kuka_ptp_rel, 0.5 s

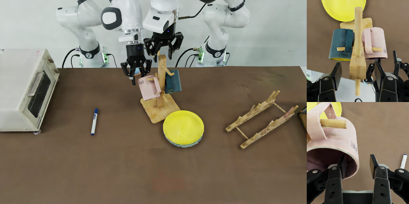R joints 3 -22 35 -149 -27 162 37, 438 -78 186, 62 8 -78, 39 -89 22, 42. L joints -19 6 -24 -88 2 92 -56, 449 21 334, -1 1 -100, 26 -97 -1, 55. Camera 1066 -35 892, -59 2 -81, 3 100 1

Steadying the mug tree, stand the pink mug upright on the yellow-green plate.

R: PTP_REL {A1 0.19, A2 -0.18, A3 -0.14, A4 -0.16, A5 0.06, A6 0.01, A7 -0.02}
L: PTP_REL {A1 -0.04, A2 -0.07, A3 0.06, A4 -0.11, A5 -0.04, A6 0.07, A7 0.03}
L: GRIP(54.4)
